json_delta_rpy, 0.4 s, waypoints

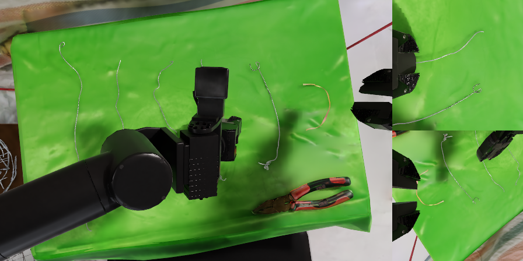R 406 -305 143, 23 38 -89, 86 -51 1, 19. L 406 -71 30, 27 -23 -93, -22 -96 17, 0. Camera 354 -13 773, 6 0 -100, -14 -99 -1

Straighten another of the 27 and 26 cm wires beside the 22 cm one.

{"right": {"position": {"x": -0.1, "y": -0.7, "z": -0.1}, "rotation": {"roll": 0.1, "pitch": 0.0, "yaw": 0.3}, "grip": 0.25}, "left": {"position": {"x": -1.6, "y": -1.1, "z": -2.4}, "rotation": {"roll": -0.1, "pitch": 0.2, "yaw": -0.1}}}
